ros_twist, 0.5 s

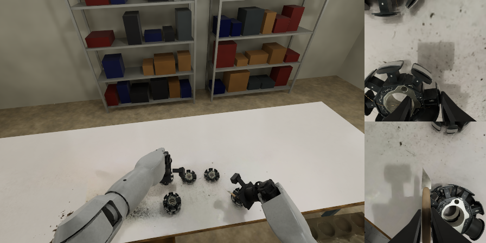R 573 -182 82, 35 36 -87, 71 -71 -1, 12. L 686 169 46, 5 1 -100, -100 0 -5, 33. Base. Camera 157 55 912, 76 2 -65, 0 -100 -3

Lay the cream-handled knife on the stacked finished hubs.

right_twist: {linear: {x: 0.036, y: -0.084, z: -0.028}, angular: {x: -0.02, y: 0.00, z: -0.02}}
right_gripper: {position: 0.000}
left_twist: {linear: {x: 0.016, y: -0.022, z: -0.041}, angular: {x: 0.00, y: 0.00, z: -0.01}}
left_gripper: {position: 0.018}
cmd_vel: {linear: {x: 0.000, y: 0.000}, angular: {z: 0.000}}
